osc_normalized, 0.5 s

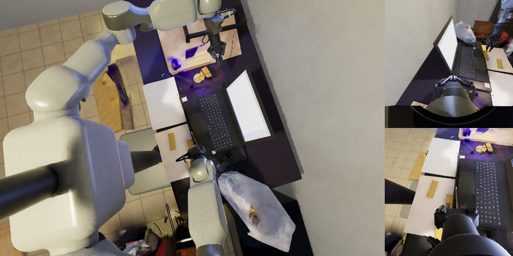R 358 4 75, -3 33 -94, 98 21 5, 29. L 590 370 192, 17 -62 -76, -97 -26 0, 5. Camera 345 -11 989, 3 13 -99, 97 -24 0

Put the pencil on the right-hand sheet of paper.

[0.088, 0.022, -0.038, 0.006, -0.005, -0.021, 0.32, 0.000, 0.000, 0.000, 0.000, 0.000, 0.000, 0.90]
